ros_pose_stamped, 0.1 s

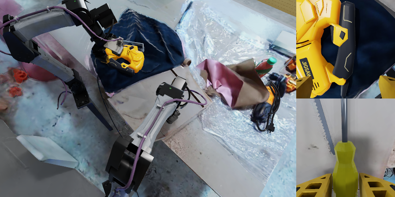R 355 -91 116, 10 2 -99, 22 -97 1, 26. L 244 290 221, 24 -4 -97, -77 -62 -17, 72. Camera 164 -263 776, 21 40 -89, 89 -46 0
right_pose: {position: {x: 0.3549, y: -0.0907, z: 0.1155}, orientation: {x: -0.992, y: -0.112, z: -0.052, w: 0.003}}
right_gripper: {position: 0.0263}
left_pose: {position: {x: 0.2443, y: 0.2896, z: 0.2211}, orientation: {x: -0.891, y: 0.437, z: -0.120, w: 0.035}}
left_gripper: {position: 0.0717}

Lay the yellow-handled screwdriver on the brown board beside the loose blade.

right_pose: {position: {x: 0.3341, y: -0.0660, z: 0.1272}, orientation: {x: -0.992, y: -0.106, z: -0.073, w: 0.008}}
right_gripper: {position: 0.0161}
left_pose: {position: {x: 0.2442, y: 0.2896, z: 0.2212}, orientation: {x: -0.891, y: 0.437, z: -0.121, w: 0.036}}
left_gripper: {position: 0.0725}
